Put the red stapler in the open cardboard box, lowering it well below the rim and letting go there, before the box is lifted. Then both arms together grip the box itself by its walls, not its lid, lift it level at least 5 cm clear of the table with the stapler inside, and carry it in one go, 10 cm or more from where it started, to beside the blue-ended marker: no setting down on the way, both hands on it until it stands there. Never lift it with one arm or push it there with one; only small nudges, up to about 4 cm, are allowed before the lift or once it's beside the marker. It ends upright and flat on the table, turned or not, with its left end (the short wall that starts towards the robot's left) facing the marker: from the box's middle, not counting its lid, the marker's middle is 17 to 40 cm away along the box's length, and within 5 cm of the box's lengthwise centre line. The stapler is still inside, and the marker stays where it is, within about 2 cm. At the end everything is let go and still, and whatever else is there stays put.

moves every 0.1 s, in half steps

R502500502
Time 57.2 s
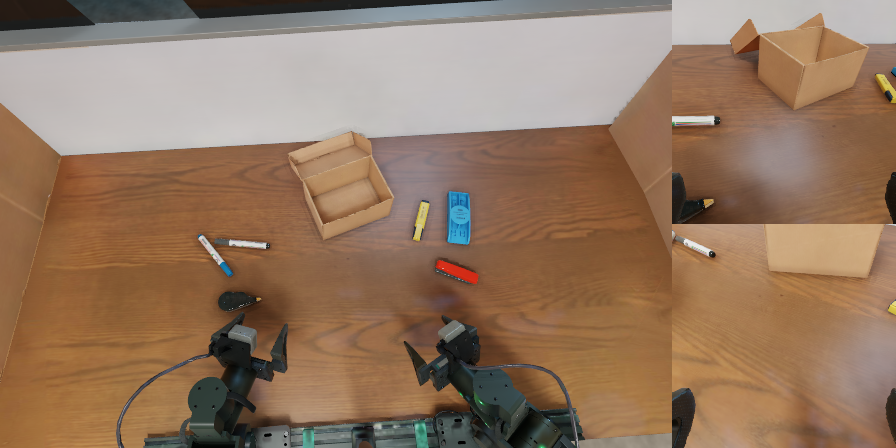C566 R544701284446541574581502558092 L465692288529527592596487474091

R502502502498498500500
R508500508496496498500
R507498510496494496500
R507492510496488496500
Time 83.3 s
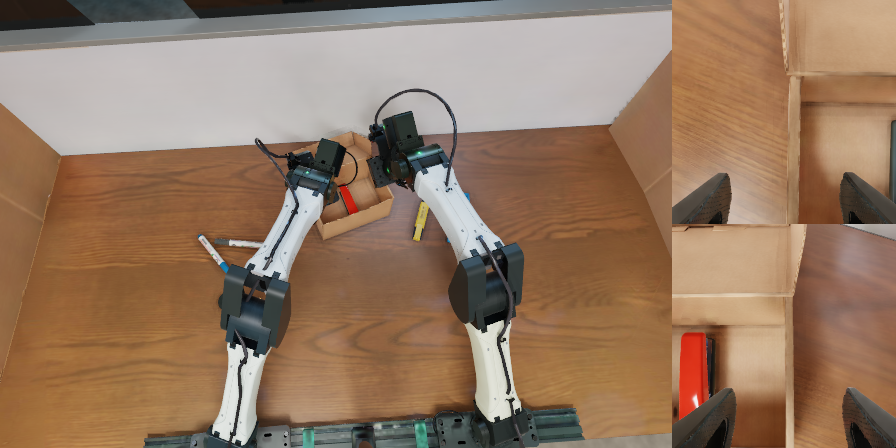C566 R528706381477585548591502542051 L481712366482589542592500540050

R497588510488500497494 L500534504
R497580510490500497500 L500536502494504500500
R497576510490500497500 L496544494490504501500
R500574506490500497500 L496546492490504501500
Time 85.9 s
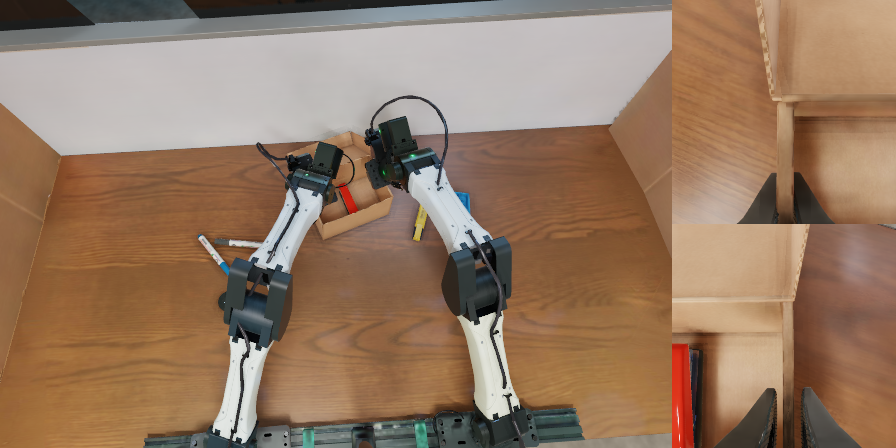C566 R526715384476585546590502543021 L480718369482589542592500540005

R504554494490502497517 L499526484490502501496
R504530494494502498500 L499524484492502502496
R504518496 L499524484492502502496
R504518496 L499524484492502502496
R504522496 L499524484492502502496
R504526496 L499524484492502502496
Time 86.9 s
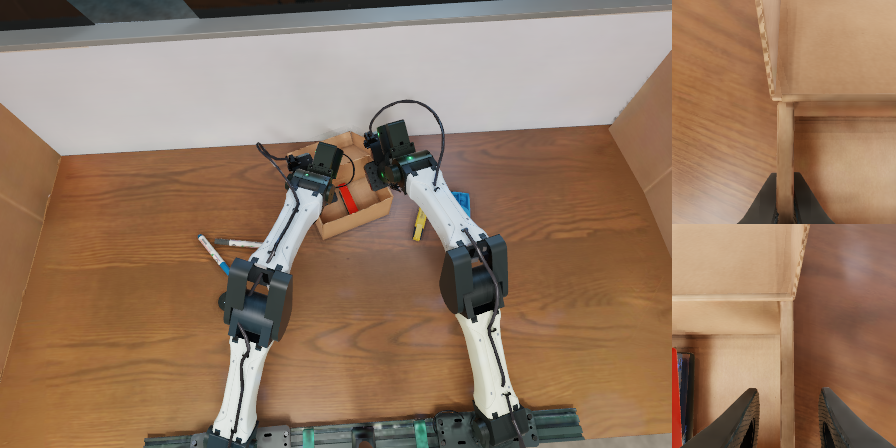C566 R526718385476585547590502543030 L480718369482589542592500540005

R507540486490502497500 L499524484492502502496
R509536484490504495500 L499524484492502502496
R507534486492504496500 L499524484492502502496
R507534486492504498500 L499526484490502501496
R507534486490502497500 L499524484492502502496
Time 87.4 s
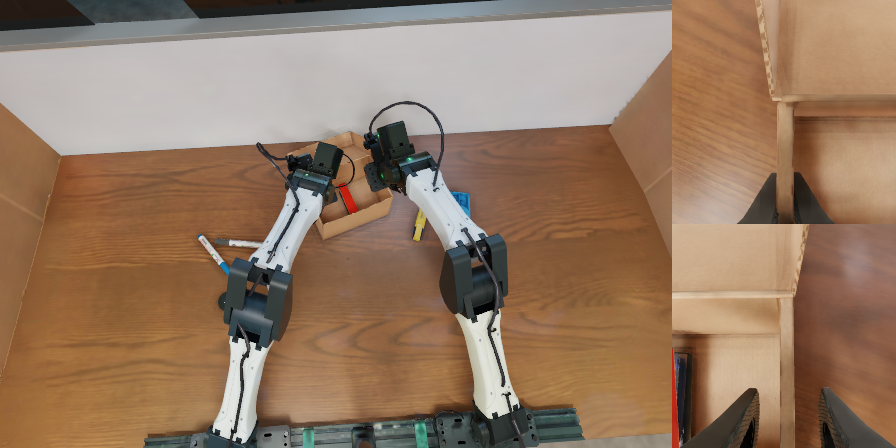C566 R526719385476585547590502543030 L480718369482589542592500540005

R507532486490502497500 L499524484492502502496
R507530486492502498500 L499524484492502502496
R507530486492502498500 L499524484492502502496
R507530486492502498500 L499524484492502502496
R507532486492502498500 L499524484492502502496
R507532486492502496500 L499524484492502502496
R509530486492504496500 L499524484492502502496
R509530486492502496500 L499524484492502502496
R507530486492502498500 L499524484490502501496
R507530486492502498500 L499524484492502502496
R507530486492502498500 L499524484492502502496
R507530486492502498500 L499524484492502502496
R507530486492502498500 L499524484492502502496
R507530486492502498500 L499524484492502502496
R507530486492502498500 L499524484492502502496
R507530486492502496500 L499524484492502502496
R507524490492502498500 L499524484492502502496
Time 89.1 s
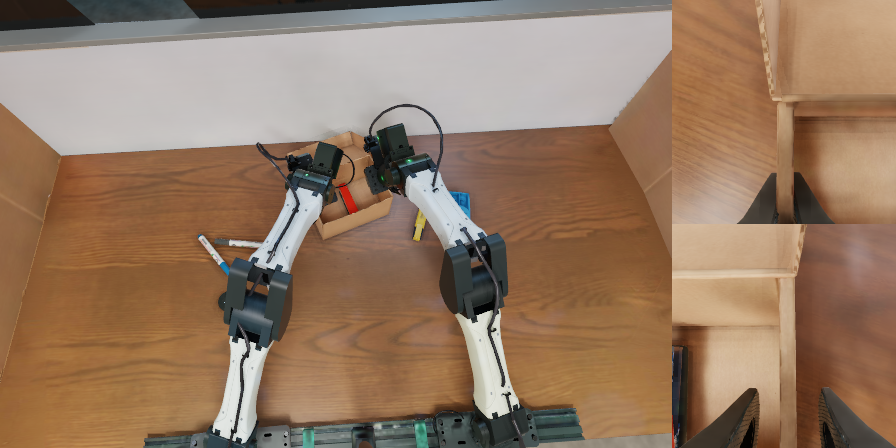C566 R526721384476586545590503543030 L480718369482589542592500540005

R504516494 L499524484490502501496
R502514494 L499524484492502502496
R504514496 L499524484492502502496
R504514496496502498471 L499524484492502502496
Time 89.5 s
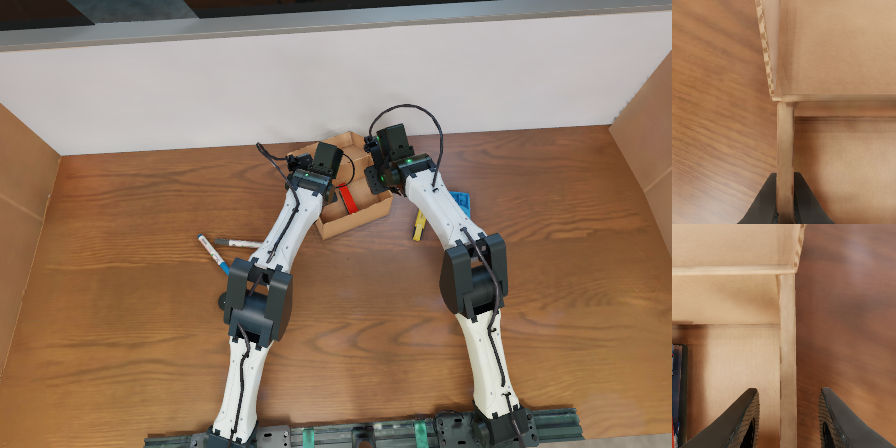C566 R526721384476586545590503543020 L480718369482589543592500540005

R504514496496502498471 L499524484492502502496
R504514496496502498491 L499524484492502502496
R502514496 L499524484492502502496
R502514496 L499524484492502502496
R502514496 L499524484492502502496
R502512496 L499524484492502502496
R502514496 L499524484492502502496
R502514496 L499524484490502501496
R502514496 L499524484492502502496
R502512496 L499524484492502502496
R502514496 L499524484492502502496
R502512496 L499524484492502502496
R502512496 L499524484492502502496
R502512496 L499524484492502502496
R502514496 L499524484492502502496
R502512496 L499524484492502502496
R502512496 L499524484492502502496
R502512496 L499524484492502502496
R502512496 L499524484492502502496
R502512496 L499524484492502502496
R502512496 L499524484492502502496
R502512498 L499524484492502502496
R502510498 L499524484490502501496
R502510498 L499524484492502502496
R502510498 L499524484492502502496
R502510498 L499524484492502502496
R502510498 L499524484492502502496
R502510498 L499524484490502501496
R502510498 L499524484492502502496
R502510498 L499524484492502502496
R500498502 L499506490494502502496
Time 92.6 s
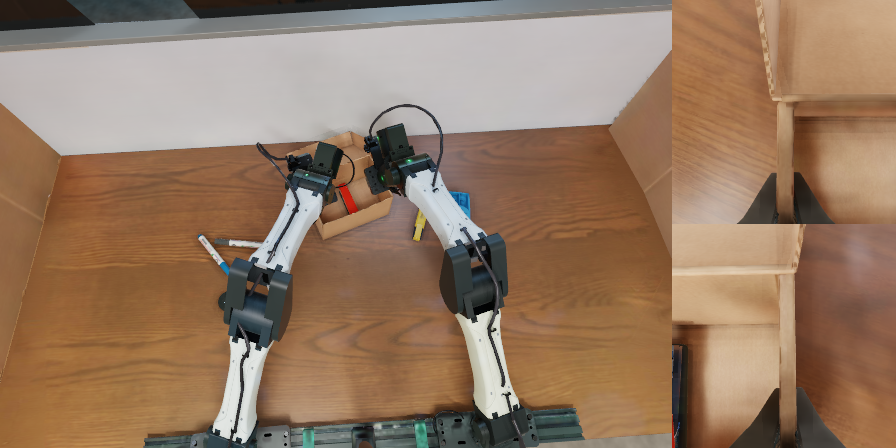C566 R526721384476586545590503543005 L480718369482589543592500540005

R500486502 L496486494498500500496
R500454502502502500496 L496454494
R498424502506502500496 L496424496502502500496
R496380498512504501496 L494384498508504498496
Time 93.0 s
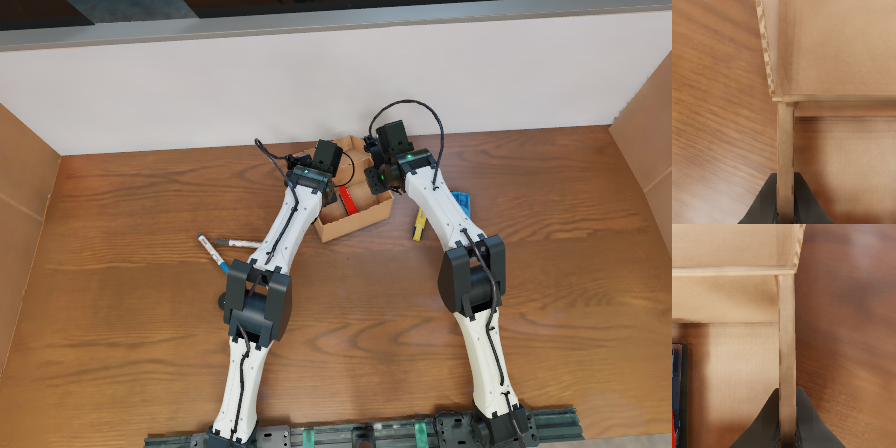C566 R526719381477589539591505542005 L481715367483591538592501539005

R496342500520506501496 L492354502514504499496
R493336490522510501496 L486346495516508501496
R494358500524510503496 L486368501520506501496
R494360492524510501496 L484370495520508499496
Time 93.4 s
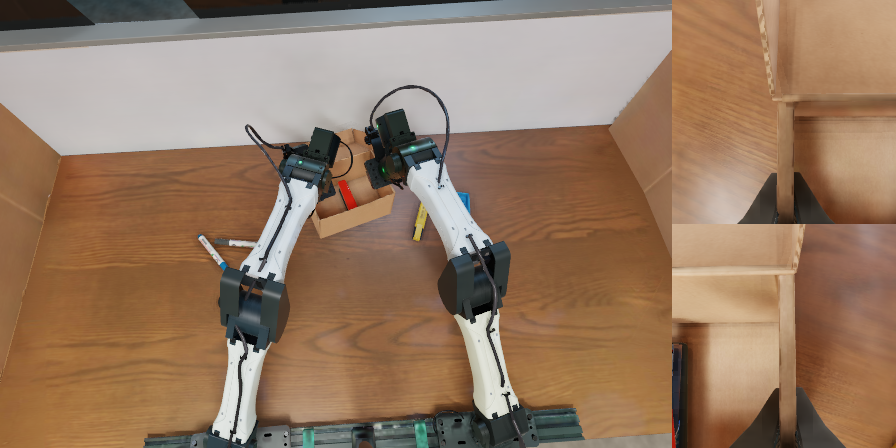C566 R526708379478589539592505540005 L480705366484591539593501537005

R497384480520512499496 L485392485514510501496
R498402466516514499496 L483410477510512501496
R498416460516516499496 L483424473510514501496
R496432460516516499496 L482438471510514501496
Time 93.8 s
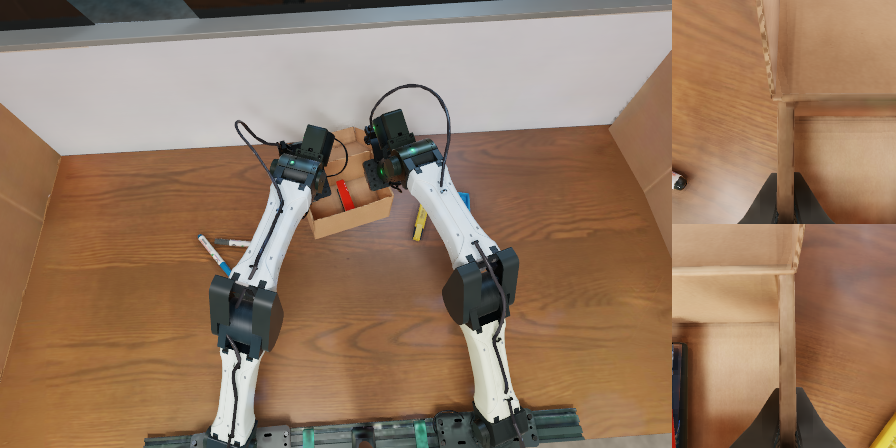C566 R525703373480589541593504535005 L478699363486591540595501532005

R496438456516518499496 L482446469510514501496
R497440450516518499496 L484448465510516501496
R497436444518522497496 L482446461510518499496
R497434438518522497496 L482444459512520499496
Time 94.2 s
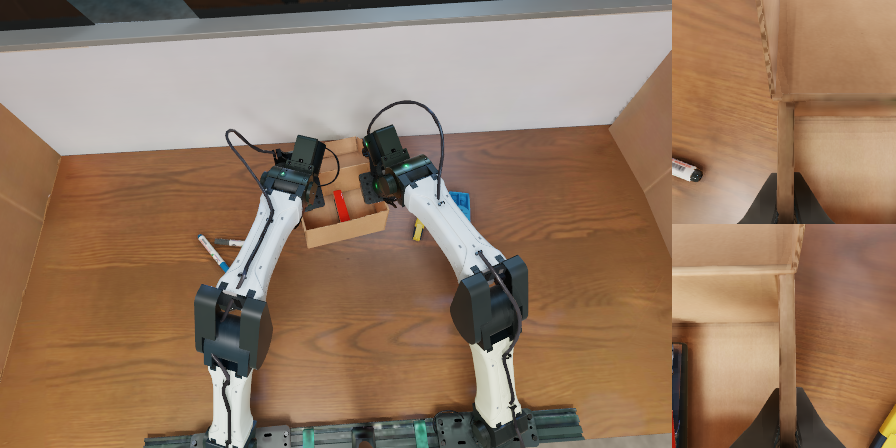C566 R523703364484589542596504528005 L476700357489591541597500525005

R494436430518526497496 L480446455512522499496
R494440426518526499496 L481448453510524501496
R494450424518528499496 L481458453510526501496
R494458426518528499496 L483468453510526501496
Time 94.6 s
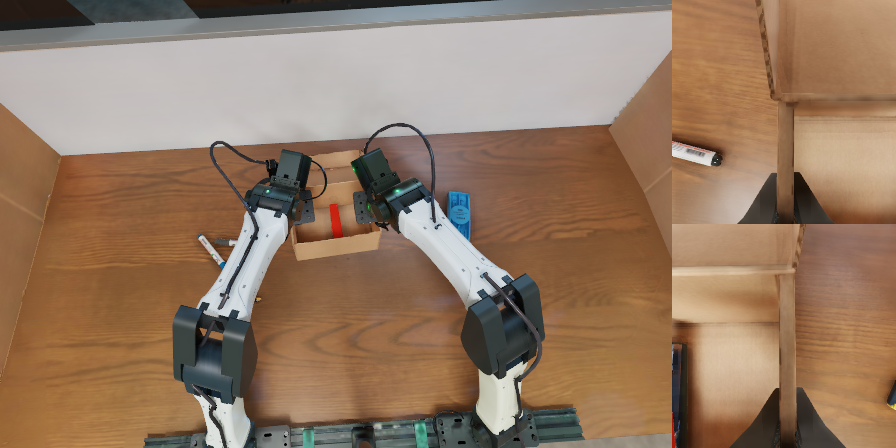C566 R521702352489589544598503517005 L473699350495590542599500514005

R496480436516526497496 L486490459510524499496
R497498446516524499496 L490506465510522501496
R502520462514520499496 L495526476508516500496
R506534472512516499496 L499536480506514500496
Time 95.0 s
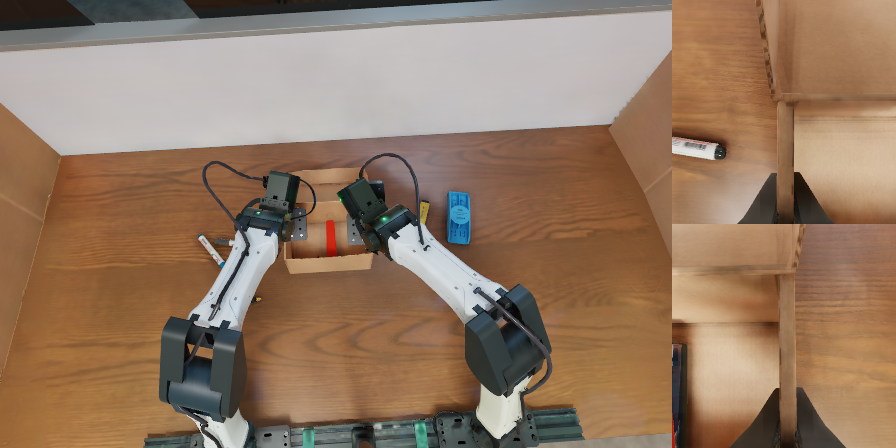C566 R519709343494589546600502509005 L471707345499590543600498505005

R507512484514512499496 L501516488506510500496
R508510492512510497496 L502514492504508502496
R510512501512508497496 L502514498504506502496
R512518503510506495496 L504522496
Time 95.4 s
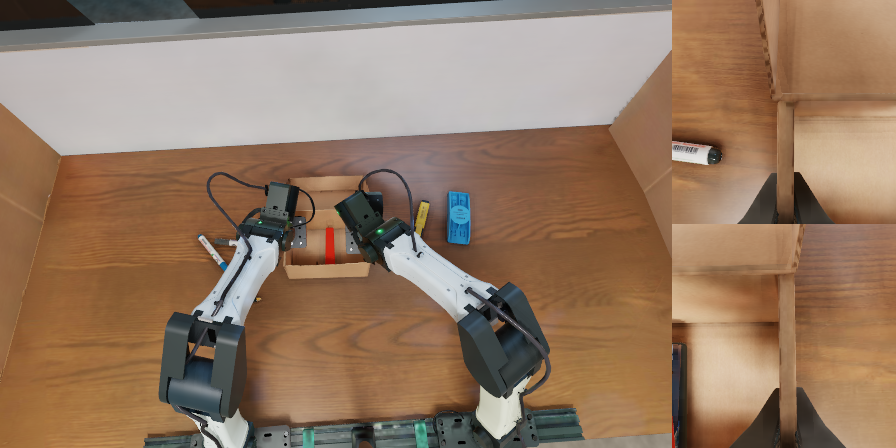C566 R518715341494588547600503506005 L470712344499590544600499503005

R514524501506506492496 L504528494
R514520501506504492496 L504524492
R512516501506504494496 L504522494
R512512501506504494496 L502516494498504502496
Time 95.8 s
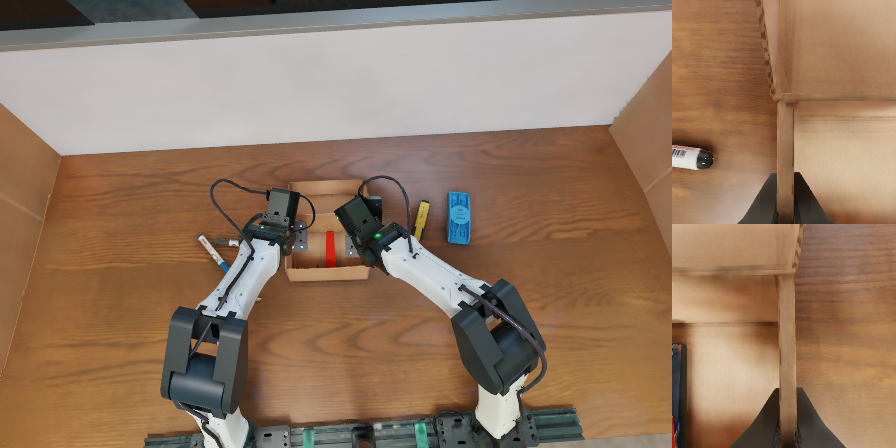C566 R518719341495588547600502506005 L470717344500590544600499503005

R512510503506504494496 L502516494
R512510503506504494496 L502516494
R512510503508504494496 L502516494
R512510501506504492496 L502516492
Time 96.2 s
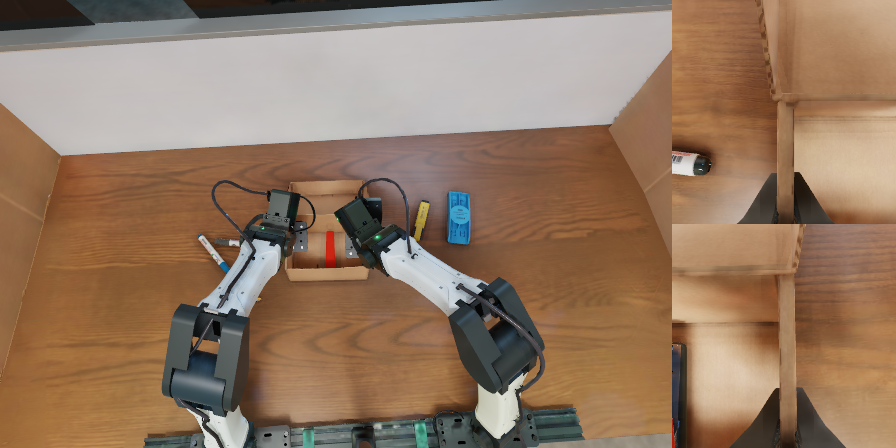C566 R518721341495588548600502506005 L470718344500589545600499502005

R512514499504502492496 L503520490
R512518499504502492496 L503526488
R514518499504502494496 L503524488
R514516497502502494496 L503524486494502502496
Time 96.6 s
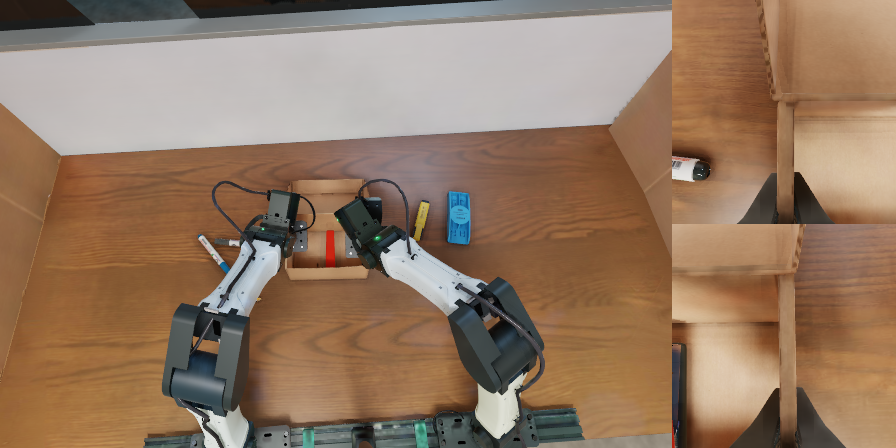C566 R518721341495587549600502505005 L470718345500589546600499502005

R512516495502502492496 L503524484494502502496
R510516493502502494496 L503524484494502502496
R510516493502502494496 L503524484494502502496
R512516495502502494496 L503524484494502502496
R512516495502502494496 L503524484494502502496
R512516495502502494496 L503524484494502502496
R504500500502502496536 L501508488496500502536
R498484506504500500536 L498490492500500502536
R494478506504500502522 L500488494502500502523
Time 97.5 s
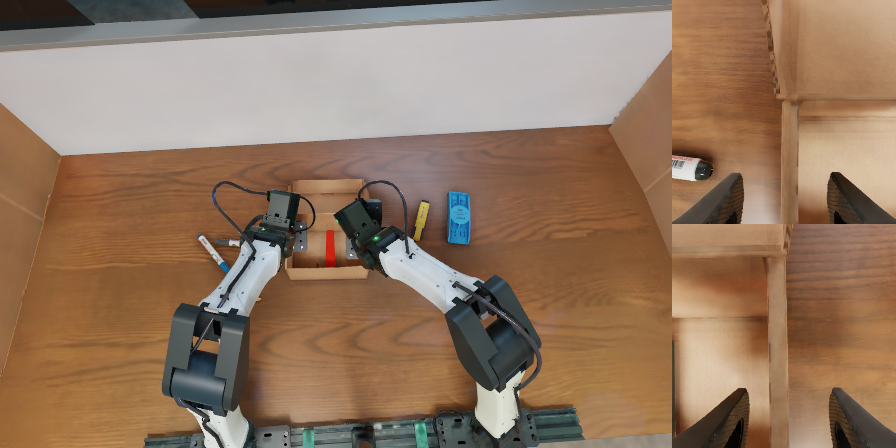C566 R519723341497588547600501505039 L470718345499589546600500502039

R489464509508498504500 L502486494
R485436515512498507500 L504460498504502498500
R483408519514498509500 L506434500506502498500
R483378517514498509500 L508400502506502496500
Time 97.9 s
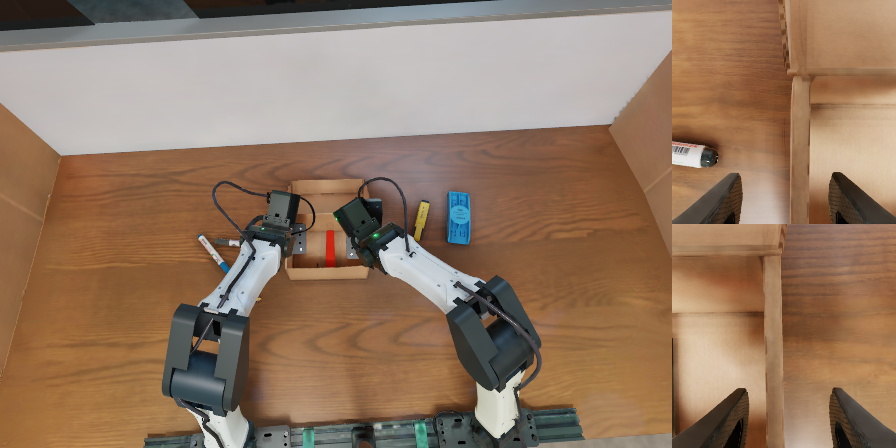C566 R520721340499589545600499505040 L469718343497591542600501503040

R485354511513498511500 L509364511512502495500
R484332499515498511500 L510342505514502495500
R482356503519498515500 L510376503514502495500
R482354495521498515500 L508382492512502495500
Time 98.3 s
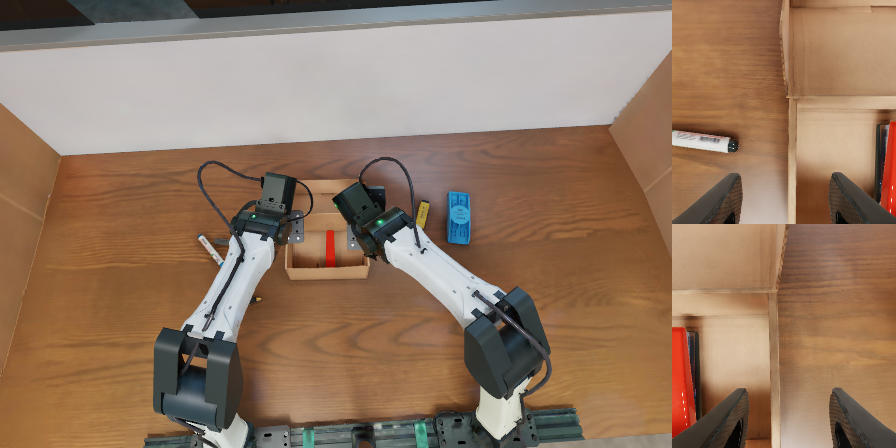C566 R520706339500590544600498504040 L469701343498590544600501503040

R487378483515498511500 L509406484506502496500
R485386483513498511500 L509410484506502496500
R482404495515498513500 L510424495510502495500
R486420501517498511500 L512442497510502495500
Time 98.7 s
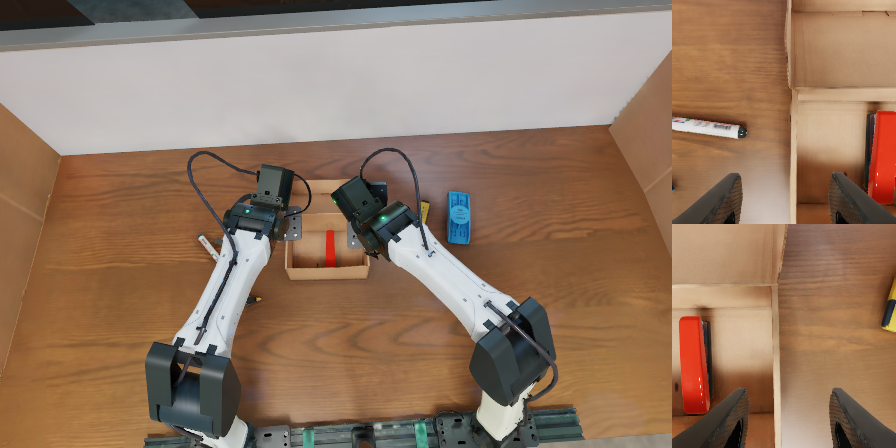C566 R520699337500590543600498504040 L469694341498590543600501503040

R488434501515498511500 L510456497508502494500
R488438499515498511500 L510462497508502496500
R488438499515498511500 L510462497508502496500
R488438499515496511500 L510462497508502496500
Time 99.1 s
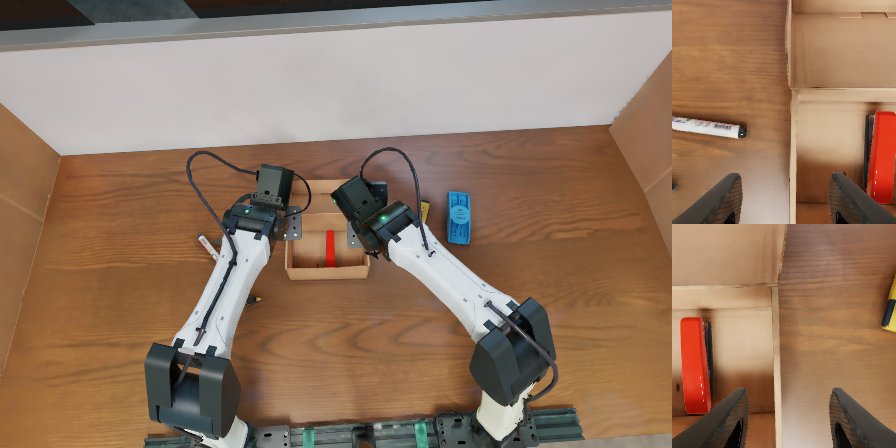C566 R520699337500590543600498504040 L469693341498590543600501503040

R488438499516496509500 L510462497508502496500
R488438499516496509500 L510462497508502496500
R488438499516496509500 L510462497508502496500
R488438501516496509500 L510466499506502496500
R488438501516496509500 L508476500504502496500
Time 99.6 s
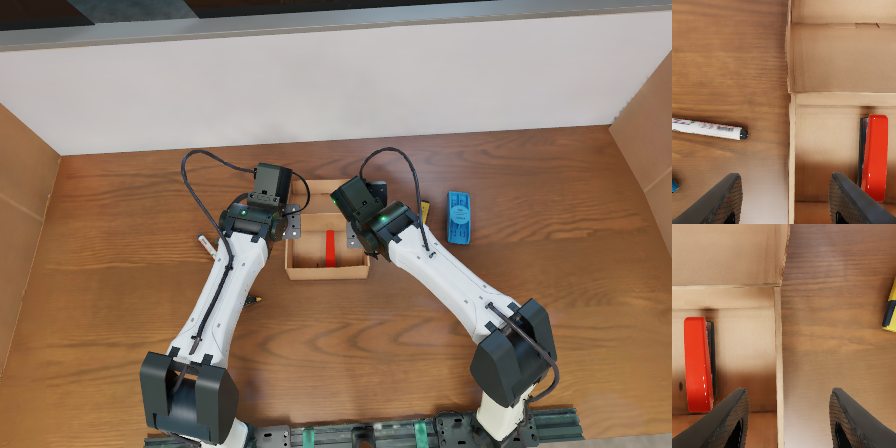C566 R520698337499590544600499504040 L469689341498589546600500504040

R490444501514498509500 L506490500
R494452502512498507500 L506500498
R494454502512498507500 L506500498
R494454502512498507500 L506500498
R494454502512498507500 L506500498
R494454502512498507500 L508500498
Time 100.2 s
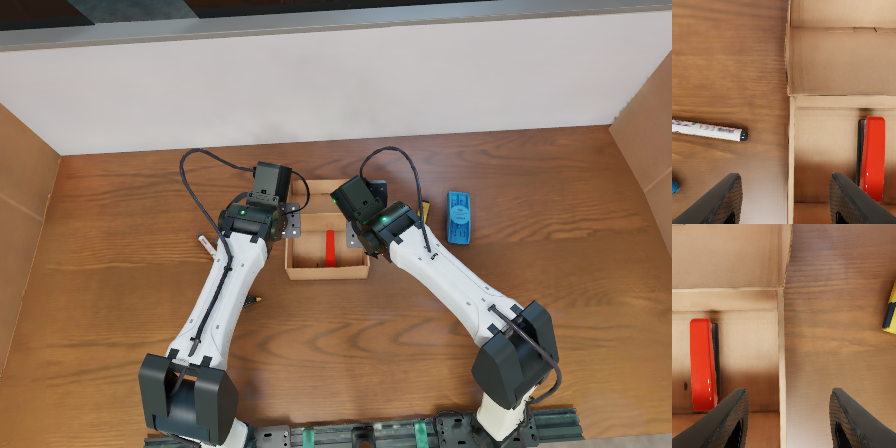C566 R519696337498589545600500504040 L469689341498589546600500504040

R494456502512498507500 L506500498
R494460502510498507500 L504500500
R496476504508498504500 L504500500
R496488504 L506500500
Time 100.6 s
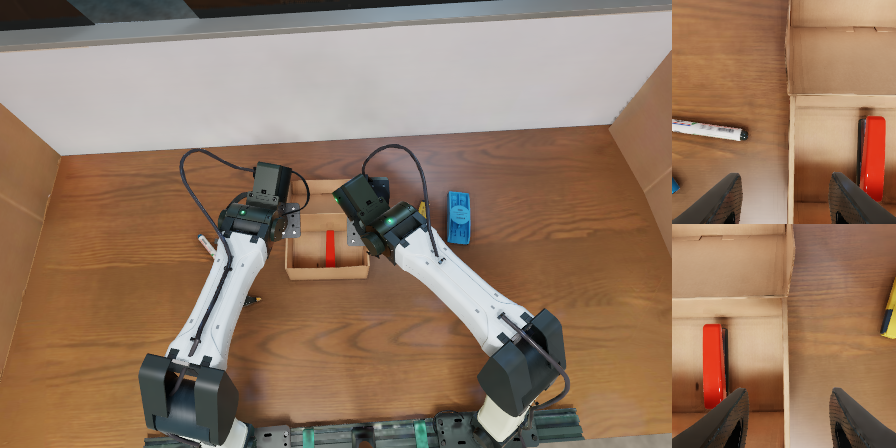C566 R519692336496588548600502505040 L469689341498589546600500504040

R496492504 L506500500
R496494502 L504500500
R496492502 L504500498
R498494502 L504500498
R498494502 L506500498
R498494502 L506500498
R498494502 L504500498
R498494502 L504500498
R498494502 L506500498
R498494502 L504500498
R498494502 L504500498
R498494500 L506500498
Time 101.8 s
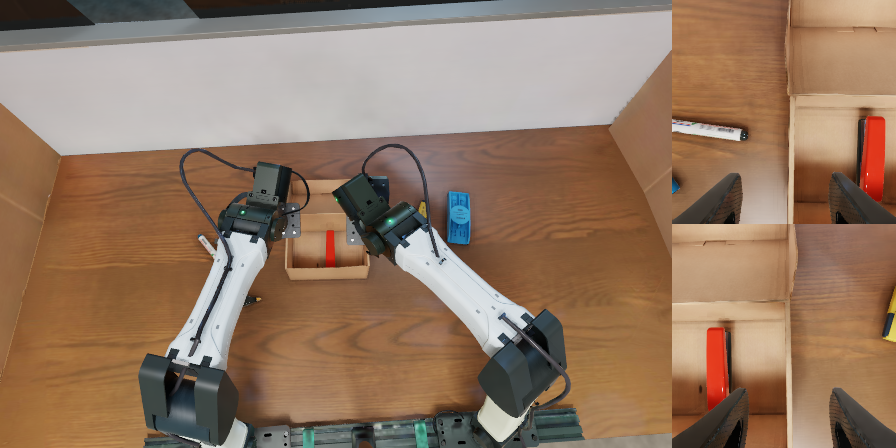C566 R519691337495587549600503505040 L469689341498589546600500504040

L504500498
L504500498
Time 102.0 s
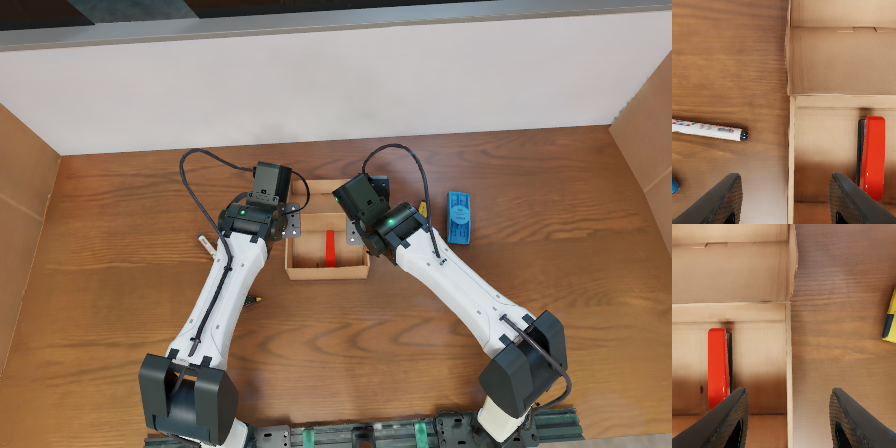C566 R518691337495587549600503505040 L469689341498589546600500504040

done
